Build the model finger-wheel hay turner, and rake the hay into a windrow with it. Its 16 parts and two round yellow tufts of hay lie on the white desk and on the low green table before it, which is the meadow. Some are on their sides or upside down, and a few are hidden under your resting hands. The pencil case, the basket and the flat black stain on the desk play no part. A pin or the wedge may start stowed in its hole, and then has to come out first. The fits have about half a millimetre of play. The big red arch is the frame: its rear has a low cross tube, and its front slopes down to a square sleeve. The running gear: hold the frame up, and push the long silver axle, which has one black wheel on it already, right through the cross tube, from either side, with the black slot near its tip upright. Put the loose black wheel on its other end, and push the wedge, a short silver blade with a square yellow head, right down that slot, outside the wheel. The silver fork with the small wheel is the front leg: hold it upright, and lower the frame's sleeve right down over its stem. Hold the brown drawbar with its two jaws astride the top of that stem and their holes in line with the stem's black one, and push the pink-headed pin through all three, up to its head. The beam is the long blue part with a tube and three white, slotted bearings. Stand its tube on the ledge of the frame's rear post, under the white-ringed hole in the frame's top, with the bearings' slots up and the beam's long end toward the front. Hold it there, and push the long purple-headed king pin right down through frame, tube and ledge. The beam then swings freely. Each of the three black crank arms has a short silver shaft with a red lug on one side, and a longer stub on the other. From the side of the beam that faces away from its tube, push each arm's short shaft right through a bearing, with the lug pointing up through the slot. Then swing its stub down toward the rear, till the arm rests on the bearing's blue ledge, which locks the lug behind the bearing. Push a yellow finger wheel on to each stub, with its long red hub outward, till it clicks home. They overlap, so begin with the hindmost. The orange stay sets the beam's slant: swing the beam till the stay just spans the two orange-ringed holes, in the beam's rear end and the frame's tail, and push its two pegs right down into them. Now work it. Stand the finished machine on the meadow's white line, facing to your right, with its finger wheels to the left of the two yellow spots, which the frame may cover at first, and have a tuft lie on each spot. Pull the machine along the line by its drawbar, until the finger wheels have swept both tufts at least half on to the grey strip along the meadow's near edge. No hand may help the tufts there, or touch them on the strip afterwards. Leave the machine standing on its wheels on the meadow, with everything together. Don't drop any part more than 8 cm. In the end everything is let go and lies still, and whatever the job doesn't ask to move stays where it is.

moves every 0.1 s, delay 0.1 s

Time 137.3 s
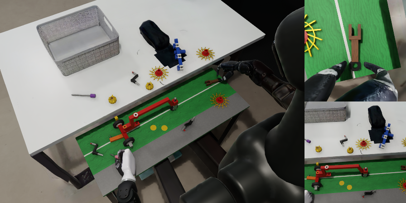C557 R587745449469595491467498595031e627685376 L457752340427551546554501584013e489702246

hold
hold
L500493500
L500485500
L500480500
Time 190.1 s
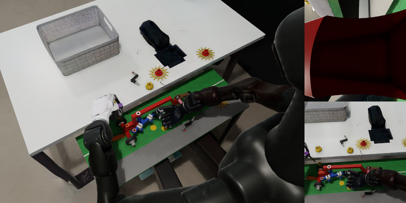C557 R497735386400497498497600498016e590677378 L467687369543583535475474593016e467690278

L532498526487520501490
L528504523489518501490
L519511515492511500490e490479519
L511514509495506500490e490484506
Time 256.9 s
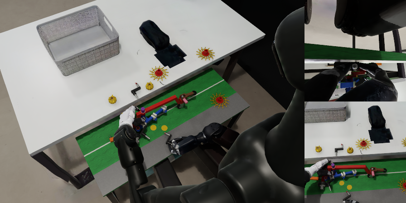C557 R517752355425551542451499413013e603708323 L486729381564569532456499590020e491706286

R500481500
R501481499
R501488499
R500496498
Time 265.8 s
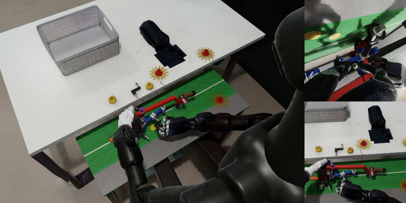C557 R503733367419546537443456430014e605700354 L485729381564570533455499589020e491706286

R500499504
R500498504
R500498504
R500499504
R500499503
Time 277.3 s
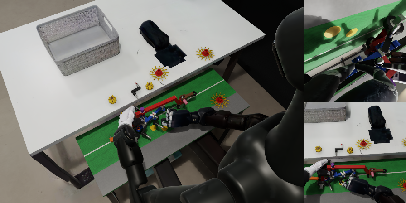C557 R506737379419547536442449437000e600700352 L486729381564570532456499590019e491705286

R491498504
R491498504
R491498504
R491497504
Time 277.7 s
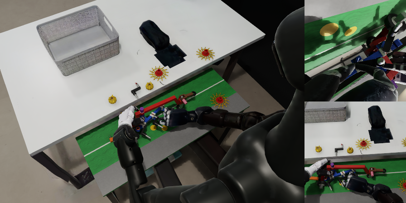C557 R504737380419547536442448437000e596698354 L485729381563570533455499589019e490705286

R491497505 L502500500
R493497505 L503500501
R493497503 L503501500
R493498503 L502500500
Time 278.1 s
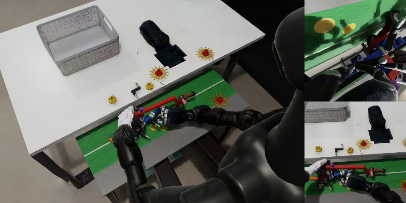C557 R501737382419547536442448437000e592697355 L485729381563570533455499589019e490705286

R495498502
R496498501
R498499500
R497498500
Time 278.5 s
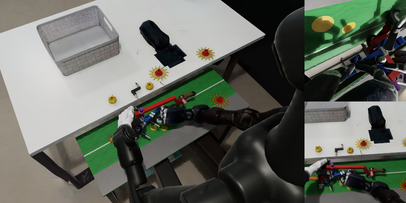C557 R501737382419547536442448437000e589695355 L485729381563570533455499589019e490705286

R498499500
R498499500
R498499500
hold
hold
L502500500
hold
L502500500
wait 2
R506500497
R512500493
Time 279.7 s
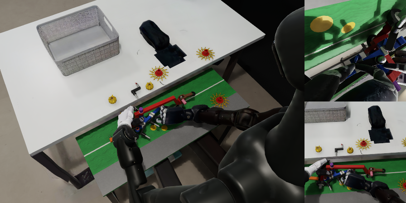C557 R500737382420547536442449437000e590696355 L484729380563570533455499589019e490705286

R517498490
R520499491
R519490493501501497500 L495500500e508503503
R517480495502502494500 L493500500e509503503
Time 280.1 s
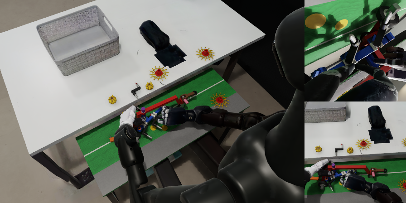C557 R502732379419546537442448438000e598699353 L487729381564570531457499590019e491706286

R511463497505503492514 L495500500
R505454500508504489510e528493521 L496500500
R488455509513506487521e501483533 L496500500
R473458523518508484519 L497500500
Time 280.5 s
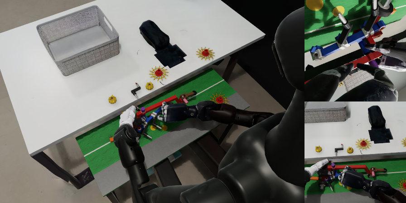C557 R502717378432556547429464440013e604698357 L486729381564570532456500590019e493706287

R458471533520509486514 L497500500
R448481531519508489508e441463527 Le508503503
R452498525514506492505e445464520 L500500500500503500490e503500505
R460501530513504494500 L501500501501507499490
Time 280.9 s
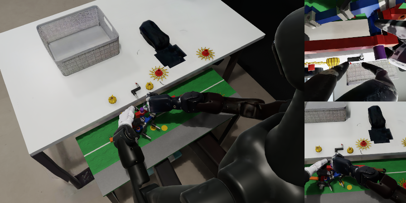C557 R489714390449555567417490445023e592690366 L485729380564570532456499590019e493706287

R471505526508502497500 L500501500500509500490
R479509517504500498500 L498501498499509501490
R489507507 L498500499499505501490
R495503500
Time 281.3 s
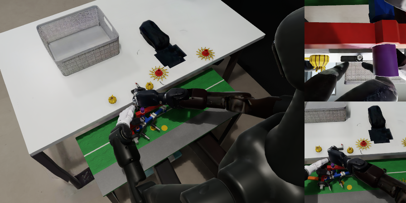C557 R480717401455550574414499449023e578682367 L486729381567569526465498594019e491705289

R499501498
R501502499
R502503500
R502503500
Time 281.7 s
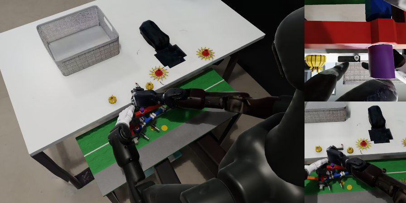C557 R478716400455550574414499448023e576681366 L485729380567570525466499594019e490704289

R502503501
R502502500
hold
hold
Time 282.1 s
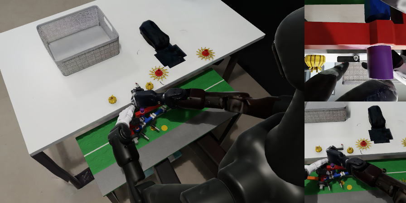C557 R478716400454550574415499448023e576681366 L486729380567570525466499594019e490704289

hold
R498502504
R495504507
R496502506
R493499503
R492499503
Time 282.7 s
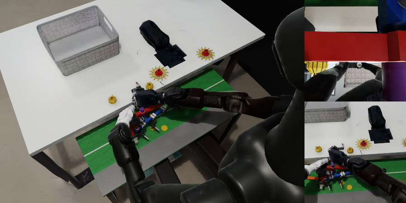C557 R478719403455550574415500448023e575679366 L486729380567570525467499594019e490704289

R493500504
R493499504
R493500504
R493501504
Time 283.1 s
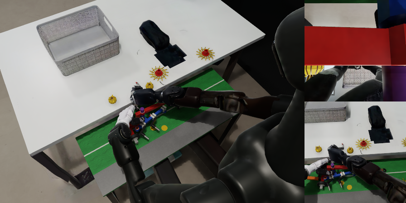C557 R477719405454550574415500448023e571677365 L486729380567570525467499594019e490704289

R495501502
R496499499500500501474
R497498498500500501474
R499499498499500500491
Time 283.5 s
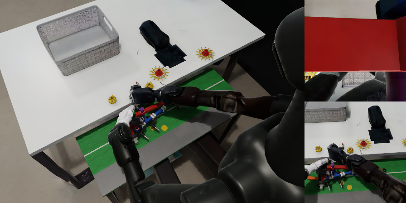C557 R475719406454549574415500448014e567675364 L486729380567570525467499594019e490704289

R499499499499500500491
R500500500499500501491
hold
hold
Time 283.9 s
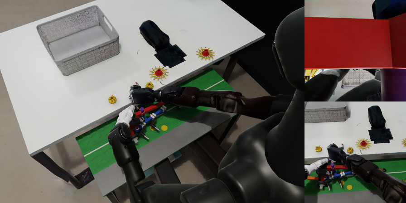C557 R475719406454549574415499447014e567675364 L486729380567570525466499594019e490704289

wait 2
R500493500
R500485500
R500480501
R503481505
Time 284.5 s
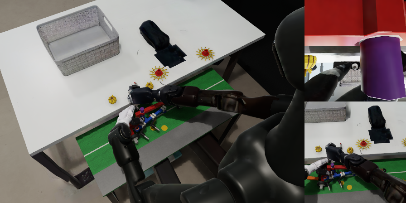C557 R474716404453550573415498447014e569675365 L486729380567570525466499594019e490704289

R503489505
R503496505
R502500503
R501500502
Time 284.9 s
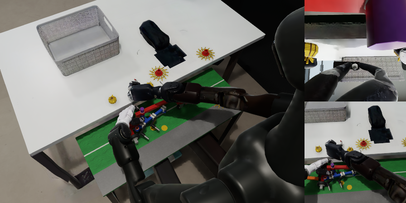C557 R474712405453549573415498447013e572676368 L486729380567570525466499594019e490704289

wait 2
R508491496499498501491
R516482491497497502491
R534481483494494505491
R549486478492493506491
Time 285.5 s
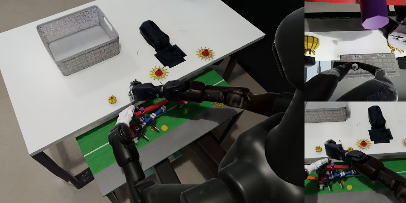C557 R476706400448551569418494443013e578678370 L486729380567570525466499594019e490704289

R561499476492493506491e573516521
R565509475492493506491e574511517
R566515480494494506491
R564519480493495507491
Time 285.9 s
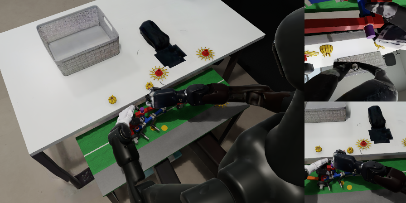C557 R495703386434551555428478435013e602684375 L486729380567570525466499594019e490704289

R560534474493494506491
R556544473493493506491e555516481
R545554480494494505491e537516478
R535559491496496503491
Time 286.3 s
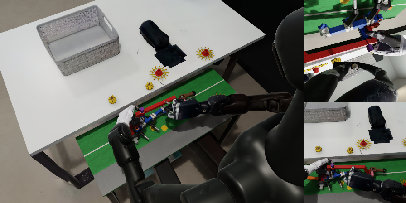C557 R514712375422546542440463429013e622690371 L486729380567570525466499594019e490704289

R519555496497497501491
R507547497497498501491
R493526501e480514482
R484510504e478510488
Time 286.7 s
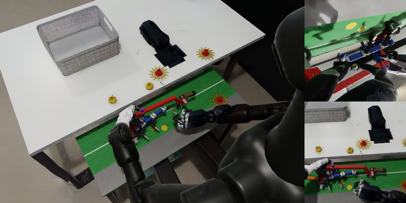C557 R523732376420546539443460428013e624695364 L486729380567570525466499594019e490704289

R482502502
R483500500
R489497502
R494496500
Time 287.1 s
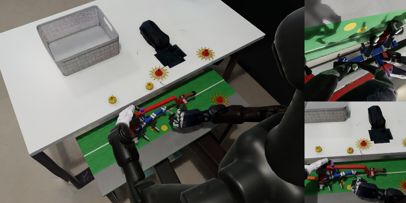C557 R518733378420546538443459429013e618697362 L486729380567570525466499594019e490704289

R497498499
R498499499
R498499499
R498499499
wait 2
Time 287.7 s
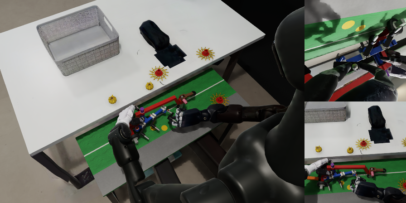C557 R517733378419545538444459428013e617697362 L486729380567570525466499594019e490704289

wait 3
R498499499500501500491
R496498498501503501491
R496499498
R497499497
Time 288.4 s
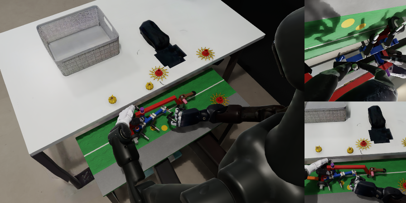C557 R516732378420545540442459429013e616697362 L486729380567570525466499594019e490704289

R498501500e497505491
R497501503e495505491
R495503499
R494502499
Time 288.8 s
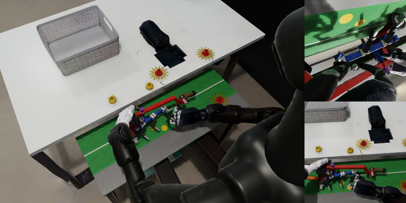C557 R515732379420544540442459429013e615698360 L485729380567570525466499594019e490704289

R494501502
R494500503
R496499502
Re498502496
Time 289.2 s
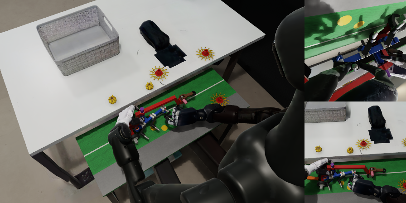C557 R513732380420544540442459429013e613698359 L485729380567570525466499594019e490704289

Re499503495
hold
hold
hold
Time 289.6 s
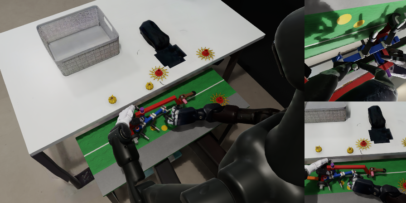C557 R513732380420544540442459430013e612699359 L486729380567570525466499594019e490704289

hold
R498501501502499502491
R496501502505499505491
R493500503503500503491
R492499505
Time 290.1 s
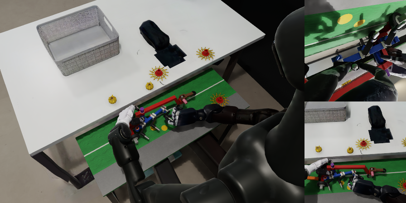C557 R512733380418540541444459427013e610699358 L486729380567570525466499594019e490704289

R493498504
R493499504e489501496
R495499503e492501496
R496498500
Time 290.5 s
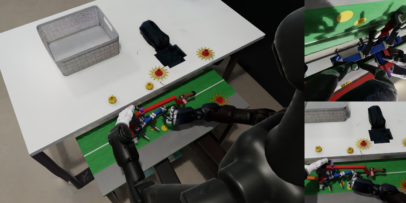C557 R511733382418540540445460427013e607699358 L485729380567570525466499594019e490704289

R498498500
R498499501
hold
R498499501
R499498500
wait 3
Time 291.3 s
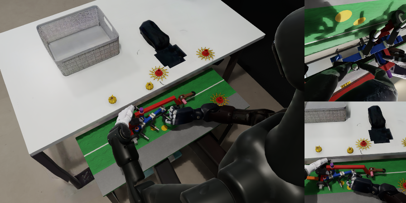C557 R510733382418540541444460427013e606699357 L485729380567570525466499594019e490704289

hold
R498500502500498500491
R495499502500497500491
R493498504
R492498504
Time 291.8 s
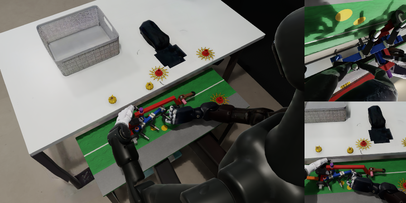C557 R509733382417540539446459426013e605698358 L484729380566570525466499594019e490704289

R492498504 L503500500
R491497504 L504500500
R493497502 L504501500
R494497501 L504501500
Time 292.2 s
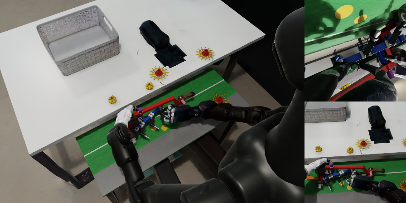C557 R508733384417540538446460426013e602697359 L484729380566571526465499594019e490704289

R495497499 L504500500
R496497498 L504500500
R496497498 L504500500
R497498499 L505500500
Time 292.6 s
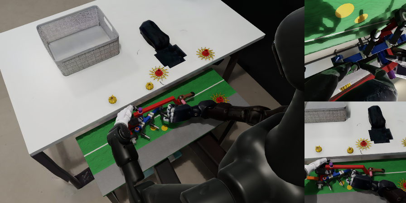C557 R508733384417540539446460426013e601697360 L484729380566571526465499594019e490704289

R497498499 L504500500
R497498499 L504500500
R497498499 L504500500
R497498499 L504500500
R497498499 L504500500
R497498499 L504500500
R496498498 L504500500
R496498498500499501520 L504500500
R496497498500499501520 L504500500
R496497498500499500512 L504500500
R497498498500499500505
R498498498
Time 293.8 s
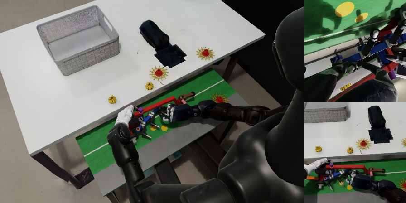C557 R507733385417540539446460426022e601696360 L484729380566570525466499594019e490704289

R498498497
R498499498
R498498498
R498498498
R498498498
R499499498
R499499498
R499499498
R499499498
R499499499
R499499498
R499499498
R499499499
R499499498
R499499498
R507497496
R514495494
R518496493
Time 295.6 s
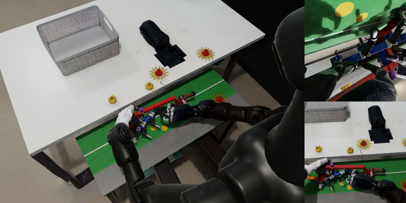C557 R508732385418541539445459427023e602697360 L485729380567570525467499594019e490704289

R513498494 L496502500
R512500494 L493501500
R512501494 L491501499
R513501495 L492501500
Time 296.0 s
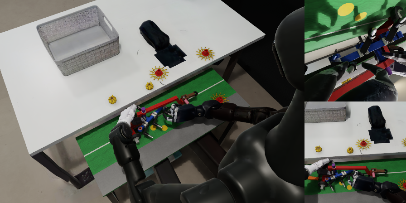C557 R512730383417540539446459427023e609698359 L487728381568570523469498595019e490704289

R513502496 L492501500
R513503497 L494501500
R514504497 L496501500
R513504498 L498500500
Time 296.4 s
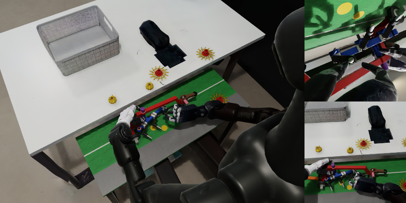C557 R513728381416538538448458426023e612699359 L487729381567570524468499595019e490704289

R513509502500501497500
R512510506500502497500e507503496
R510510505500502497500e505502496
R508509502
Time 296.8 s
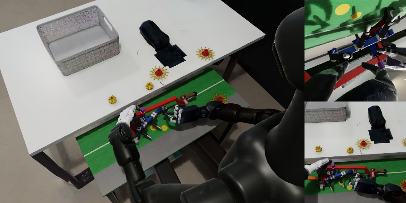C557 R515727380415537538448459425023e614699358 L486729381567570524468499595019e490704289

R507509502
R507508504
R506505503
R504504502
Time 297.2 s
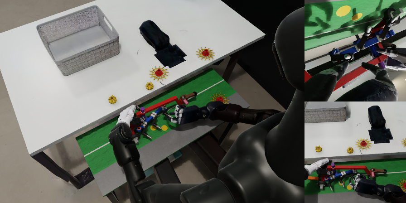C557 R515728380416538538448459425023e614700357 L486729381567570524468499595019e490704289

R503503502
hold
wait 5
R507500496
R513500492
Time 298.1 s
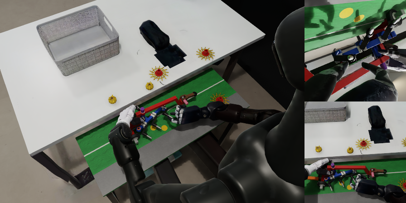C557 R517729380416539538447459426024e616700356 L486729381567570524467499595019e490704289

R522495496490504506500
R528490501480507511500
R529491502476509513500
R527493500475509513500
